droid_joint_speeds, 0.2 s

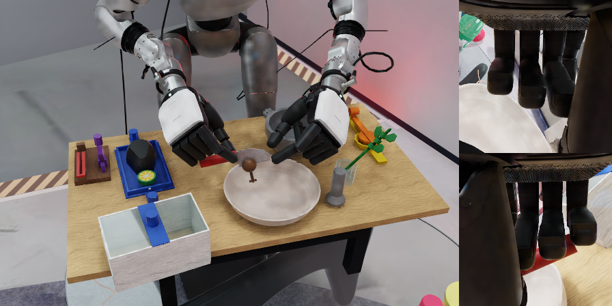R joints -3 -34 16 -39 -33 22 -27, 222 -64 273, 33 69 -64, 94 -26 21, 17, tips 5 97 210, -9 159 199, -14 78 131, -32 79 122, -51 87 115. L joints -34 49 -22 -9 4 -11 12, 250 15 287, -17 -94 -29, -95 24 -22, 49, tips -53 -80 191, -71 -182 185, -50 -79 119, -66 -78 108, -83 -83 96. Camera 949 -281 874, -76 22 -62, 28 96 0

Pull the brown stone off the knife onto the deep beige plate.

[-0.01, -0.02, -0.01, 0.01, 0.02, -0.01, 0.00, 1.00, 0.000, 0.000, 0.000, 0.000, 0.000, 0.000, 0.000, 0.000, 0.000, 0.000, 0.000, 0.000, 0.000, 0.000, 0.000, 0.00, 0.00, 0.01, -0.02, 0.00, 0.02, -0.01, 0.58, 0.000, 0.000, 0.000, 0.000, 0.000, 0.000, 0.000, 0.000, 0.000, 0.000, 0.000, 0.000, 0.000, 0.000, 0.000]
